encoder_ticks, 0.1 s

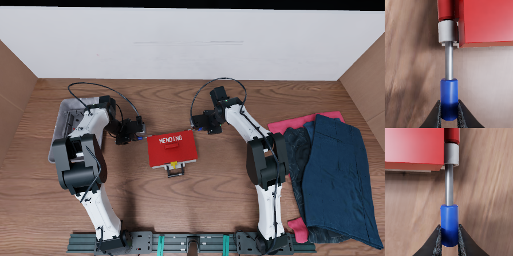R joints 18 133 105 -49 -23 -84, 454 -41 50, 8 43 -90, 96 20 19, 12. L joints 9 125 90 -58 24 93, 402 255 48, 4 -40 -92, -99 -14 2, 12. Camera 41 18 876, 45 -1 -89, 0 -100 1
2252,3564,3248,1487,1791,1094,12,2149,3470,3073,1392,2320,3103,12

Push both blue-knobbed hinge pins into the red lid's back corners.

2263,3565,3247,1494,1794,1109,0,2137,3463,3063,1406,2322,3085,5
